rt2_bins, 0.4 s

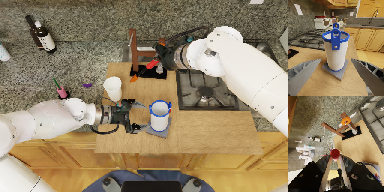R 518 -17 336, 57 48 -67, -16 -73 -66, 20. L 405 22 130, 18 -89 -42, -98 -20 1, 84. Camera -3 -2 877, 57 4 -82, 3 -100 -3

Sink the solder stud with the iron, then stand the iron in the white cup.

0 141 162 120 105 120 137 255 128 128 128 128 128 128 0
